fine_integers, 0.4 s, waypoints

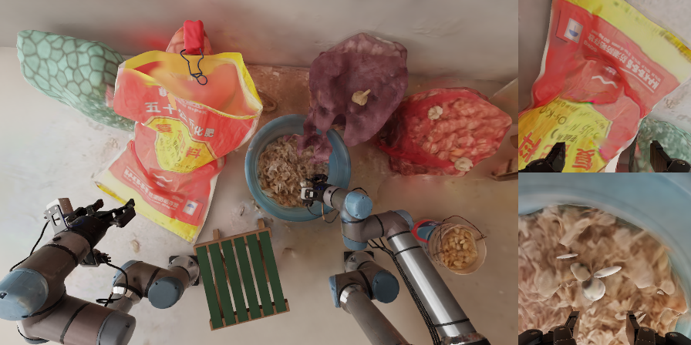R 403 -140 159, 20 35 -92, -84 55 2, 51. L 374 486 438, 48 -1 -88, 2 100 0, 87. Camera 420 72 1095, 5 -2 -100, -2 -100 1
40317,-13958,15937,-13149,24454,3038,5118,37363,48627,43842,286,26385,-90,8718

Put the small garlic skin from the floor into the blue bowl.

36043,-5397,22468,-7940,29063,2478,4555,37363,48628,43841,285,26385,-89,8719
